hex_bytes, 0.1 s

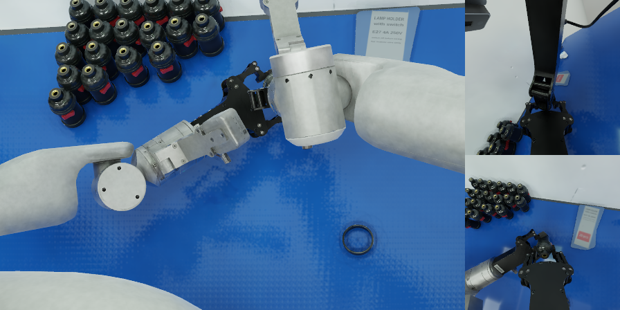R -86 760 470, -20 82 54, 98 11 19, 39. L -95 786 495, 78 18 60, 42 57 -71, 35. Camera 861, -17 88 44, 98 19 0

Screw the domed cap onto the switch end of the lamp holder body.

7FE7FF7F47FC7FC9F6FFF800800800800800800FFF
